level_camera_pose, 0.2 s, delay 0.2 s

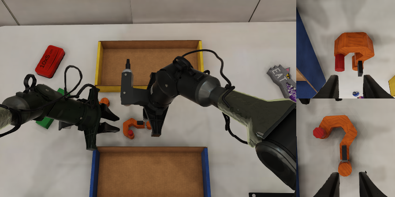R -17 758 286, -27 96 1, -1 -1 100, 18. L -111 775 262, 64 77 1, -3 1 100, 24. Camera 857, -2 92 40, 100 2 0
R496690322473596501499499600018 L472694316564577501497501600024

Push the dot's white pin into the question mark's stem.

R494690321474597499498500600018 L473693315567574501498500600025
